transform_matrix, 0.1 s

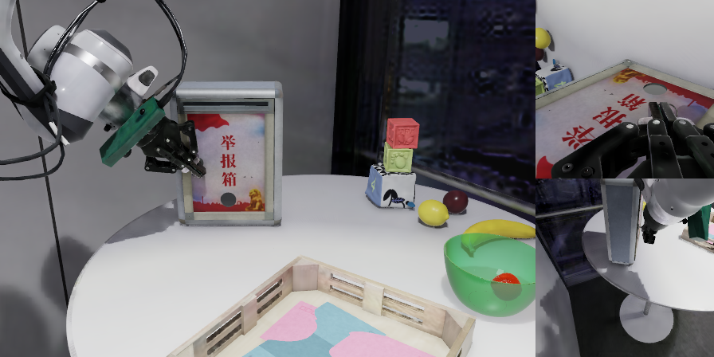R 605 317 136, 67 -19 -72, -60 43 -67, 6. Camera 209 -503 473, 52 77 -37, 83 -56 0
matrix: -0.435 -0.599 0.672 0.605 -0.882 0.432 -0.186 0.317 -0.179 -0.674 -0.716 0.136; gripper: 0.006

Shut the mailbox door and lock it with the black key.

matrix: -0.456 -0.713 0.533 0.593 -0.865 0.495 -0.078 0.316 -0.209 -0.497 -0.842 0.136; gripper: 0.000
